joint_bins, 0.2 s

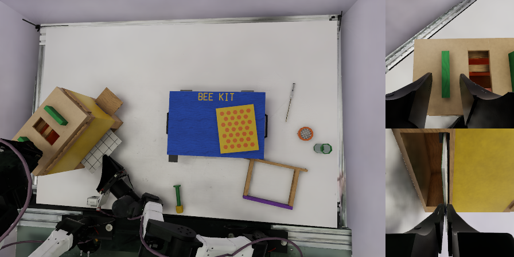R joints 77 142 73 69 27 -90, 250 228 58, 66 75 -1, 1 1 100, 3. L joints -16 71 80 -63 -51 -47, 288 348 295, 56 66 -50, 76 -64 0, 40. Camera 327 -194 896, 5 13 -99, 4 -99 -13

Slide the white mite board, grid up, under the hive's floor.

126 133 141 120 126 128 0 128 128 128 128 128 128 100
